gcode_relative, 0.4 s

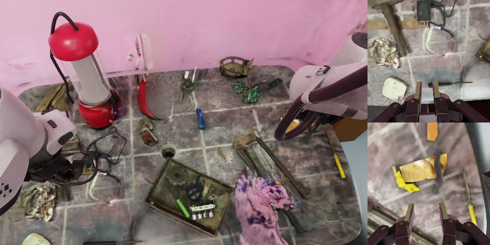R 503 -479 93, 0 -2 -100, -33 -94 2, 45. L 360 215 196, 1 0 -100, -4 -100 0, 22. Camera 110 -43 850, 50 -5 -86, -11 -99 0

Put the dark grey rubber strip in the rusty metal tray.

T1 G91 G1 X6.2 Y-16.2 Z-7.1 A0.2 B0.1 C-0.3 S45.3
T2 G91 G1 X0.0 Y0.0 Z0.0 A0.0 B0.0 C0.0 S21.4
